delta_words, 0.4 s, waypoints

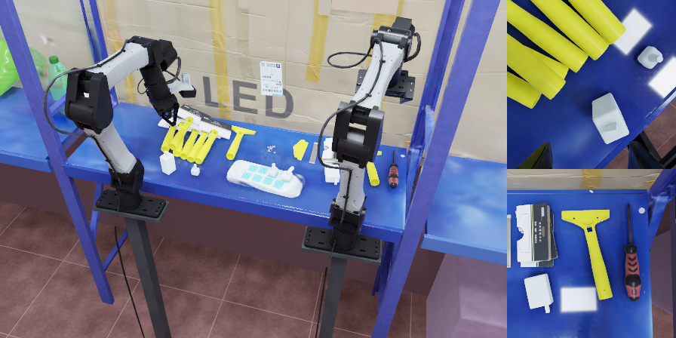R 347 675 1095, 12 88 47, 97 0 -25, 98. L -254 803 1181, 19 98 7, 46 -3 -89, 41. Camera 979, 0 65 76, 100 0 0

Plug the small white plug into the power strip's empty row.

L right 48 down 76 near 38 tipnear 1 cw 30 tipleft 9 close 1
